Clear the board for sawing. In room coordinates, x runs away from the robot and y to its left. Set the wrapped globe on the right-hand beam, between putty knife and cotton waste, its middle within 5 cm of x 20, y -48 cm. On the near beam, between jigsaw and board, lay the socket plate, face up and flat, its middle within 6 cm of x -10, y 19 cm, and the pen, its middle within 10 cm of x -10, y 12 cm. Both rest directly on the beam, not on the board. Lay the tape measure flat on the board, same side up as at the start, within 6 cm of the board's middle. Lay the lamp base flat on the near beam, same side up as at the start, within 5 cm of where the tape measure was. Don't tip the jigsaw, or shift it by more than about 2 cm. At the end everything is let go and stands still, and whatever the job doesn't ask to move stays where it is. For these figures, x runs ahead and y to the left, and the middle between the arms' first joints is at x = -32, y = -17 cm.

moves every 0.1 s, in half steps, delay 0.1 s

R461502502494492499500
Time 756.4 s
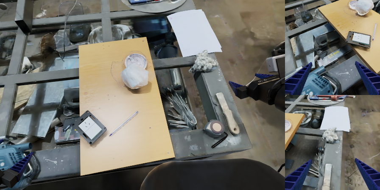C564 R591637329478560577596500528104e620636234 L410636272528560575593502464103e414594159

R424504507488484496500
R393504510485478494500
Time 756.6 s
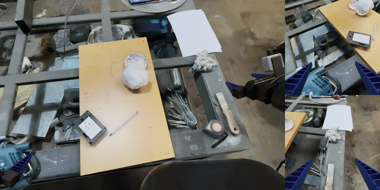C564 R586637329475562574595500531104e620634237 L410636272528560575593502464103e414594159

R377504512483476493500e498440585
R369504513483474493500e489432589
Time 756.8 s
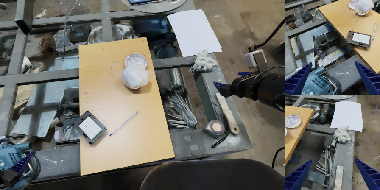C564 R574638330471567568592501539104e619630246 L410636272528560575593502464103e414594159

R373506511483474491500
R373506511481474493500
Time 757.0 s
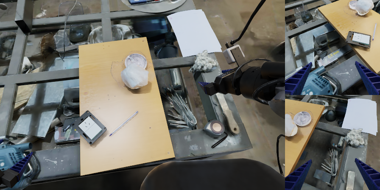C564 R560638331467572561588501547104e617624255 L410636272528560575593502464103e414594159

R371506513481474493500e434448589
R373504513481474493500e427442580
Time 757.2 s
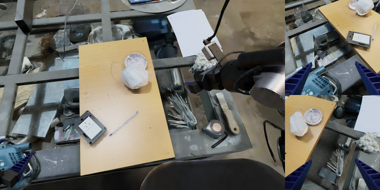C564 R547639332463577552583503555104e610620265 L410636272528560575593502464103e414594159

R375504514483474493500
R373506511483476493500
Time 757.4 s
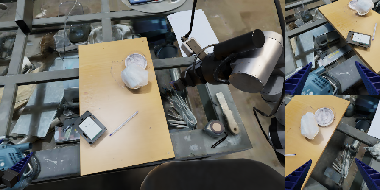C564 R533639333460581543578505563104e602614273 L410636272528560575593502464103e414594159

R375506510481476493500
R398504509482480495500e409444539
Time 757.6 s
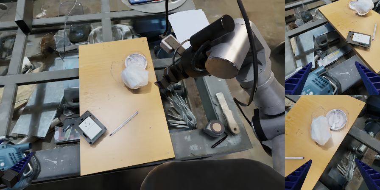C564 R516640335458585531569509571104e588609281 L410636272528560575593502464103e414594159

R418504510486486496500e425446525
R460502510495494495500
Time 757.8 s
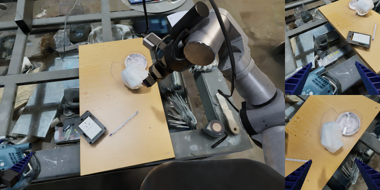C564 R509641335457587525566512574104e581605283 L410636272528560575593502464103e414594159

R488500502
hold
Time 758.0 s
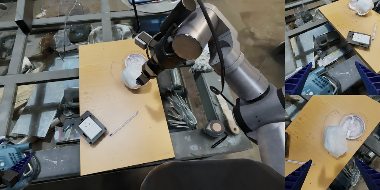C564 R506641336458588523565512575104e577602284 L410636272528560575593502464103e414594159

hold
hold
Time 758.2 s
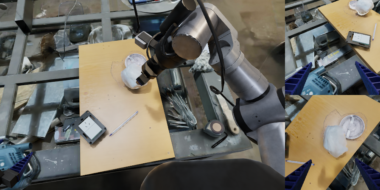C564 R506641336458588523565512575104e577602284 L410636272528560575593502464103e414594159

R491524509500496500500
R481548519500490500500
R470572522498492500500
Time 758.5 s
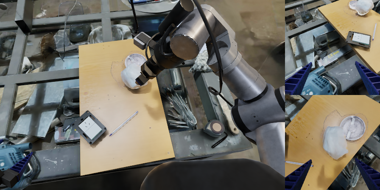C564 R504644337457588522563511577104e575603284 L410636272528560575593502464103e414594159

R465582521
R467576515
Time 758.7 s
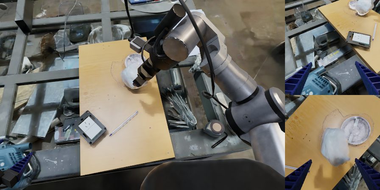C564 R501651340457588521561511578104e572606284 L410636272528560575593502464103e414594159

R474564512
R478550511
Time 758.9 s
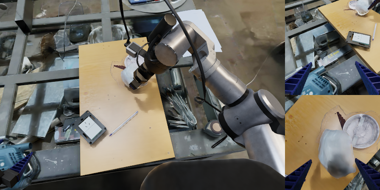C564 R497659341457588521561512578104e568608284 L410636272528560575593502464103e414594159

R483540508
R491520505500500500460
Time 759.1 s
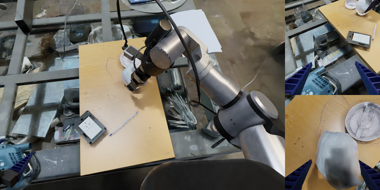C564 R495663342457588521561512578104e566609283 L410636272528560575593502464103e414594159

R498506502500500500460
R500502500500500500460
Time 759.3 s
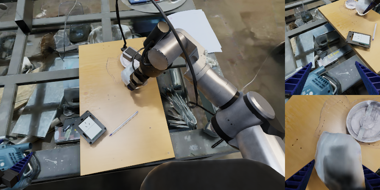C564 R494665343457588520561512578087e565610283 L410636272528560575593502464103e414594159

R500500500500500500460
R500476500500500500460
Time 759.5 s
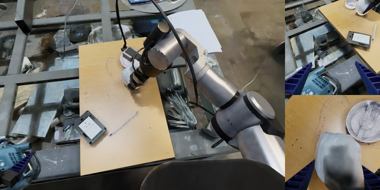C564 R494665343457588520561512578085e565610283 L410636272528560575593502464103e414594159

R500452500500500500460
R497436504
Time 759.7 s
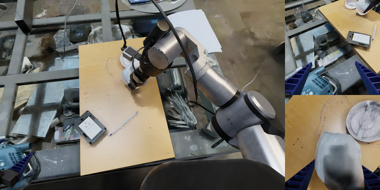C564 R495662342457588520561512578085e564608284 L410636272528560575593502464103e414594159

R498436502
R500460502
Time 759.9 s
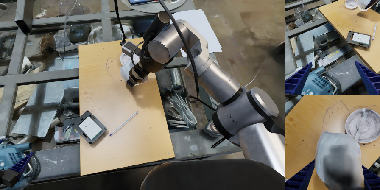C564 R494656342457588520561512578085e564605284 L410636272528560575593502464103e414594159

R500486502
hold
